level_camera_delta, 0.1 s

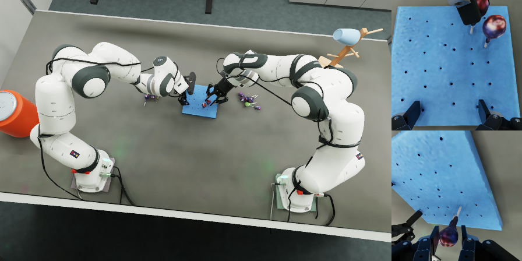R 93 1137 583, -59 73 -35, 76 35 -55, 35. L -21 1188 634, 37 93 -5, -14 0 -99, 85. Camera 1206, 2 94 34, 100 -2 0

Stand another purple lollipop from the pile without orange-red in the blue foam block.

R519471509503498502505 L498500501500500500499
